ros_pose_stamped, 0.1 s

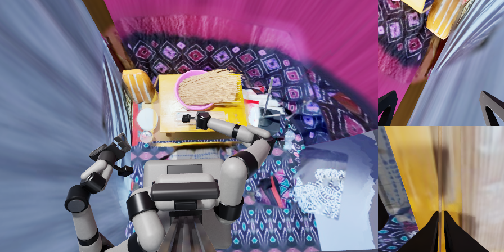R 383 -92 12, 0 0 -100, 99 -11 0, 6. L 191 271 405, 78 5 -62, -38 83 -41, 89. Camera -5 -4 1196, 31 -1 -95, -1 -100 1
right_pose: {position: {x: 0.3829, y: -0.0917, z: 0.0119}, orientation: {x: 0.743, y: 0.669, z: 0.001, w: 0.002}}
right_gripper: {position: 0.0062}
left_pose: {position: {x: 0.1914, y: 0.2708, z: 0.4053}, orientation: {x: -0.271, y: 0.858, z: -0.104, w: 0.423}}
left_gripper: {position: 0.0894}

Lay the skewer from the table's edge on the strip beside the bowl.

right_pose: {position: {x: 0.3829, y: -0.0915, z: 0.0118}, orientation: {x: 0.743, y: 0.669, z: 0.002, w: 0.002}}
right_gripper: {position: 0.0004}
left_pose: {position: {x: 0.1913, y: 0.2728, z: 0.4063}, orientation: {x: -0.271, y: 0.858, z: -0.104, w: 0.423}}
